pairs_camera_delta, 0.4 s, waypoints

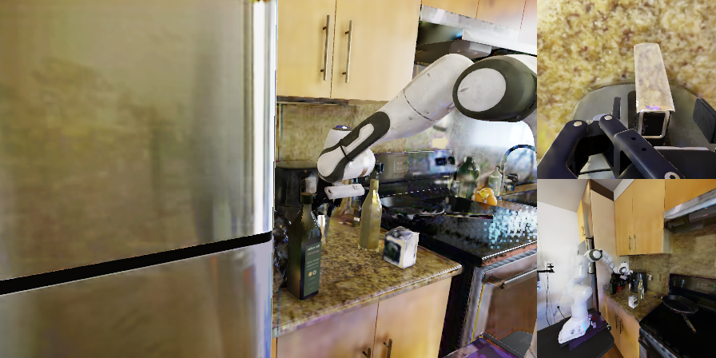R 196 140 1027, -10 88 45, -94 6 -34, 70. Camera 507, 1 -98 -22

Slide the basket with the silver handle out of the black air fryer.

position x=-6 y=+13 z=+21 rotation rx=+1.3 ry=-1.3 rz=+0.4
